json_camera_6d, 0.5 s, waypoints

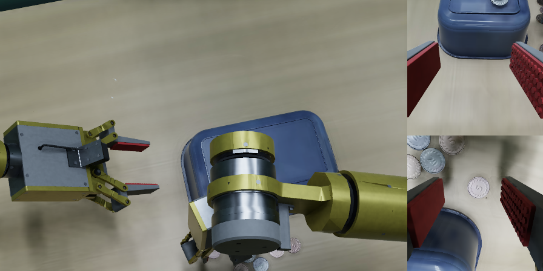R 25 163 910, -4 42 91, -91 37 -21, 48. L -85 46 889, 73 7 68, 22 91 -34, 57. Camera 952, 0 -35 -94
{"right": {"position": [0.025, 0.163, 0.910], "rotation": [0.422, 0.828, -0.370, -0.906, 0.369, -0.209], "gripper": 0.048}, "left": {"position": [-0.085, 0.046, 0.889], "rotation": [0.649, -0.398, -0.649, 0.224, 0.915, -0.337], "gripper": 0.057}}

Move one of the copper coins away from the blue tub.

{"right": {"position": [0.076, 0.159, 0.901], "rotation": [0.924, 0.353, -0.145, -0.382, 0.852, -0.358], "gripper": 0.052}, "left": {"position": [-0.086, 0.049, 0.892], "rotation": [0.649, -0.402, -0.645, 0.223, 0.912, -0.344], "gripper": 0.057}}
